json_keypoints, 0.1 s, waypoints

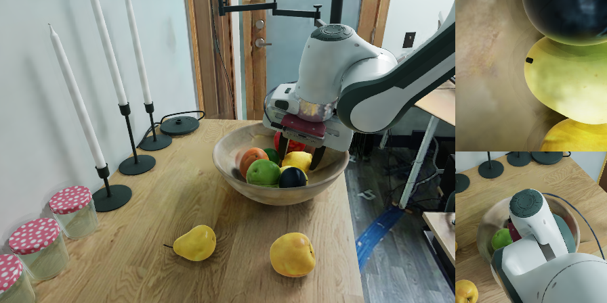R 476 -266 72, 13 -26 -96, 94 -28 20, 66. Camera 526 432 510, 15 -85 -51, -99 -14 -7
{"arm": {"points": [460.5, -234.9, 187.3, 436.0, -253.9, 63.7, 516.5, -277.8, 81.2]}}

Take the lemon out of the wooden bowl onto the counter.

{"arm": {"points": [456.2, -205.2, 257.3, 434.5, -224.9, 134.2, 509.8, -247.3, 150.7]}}
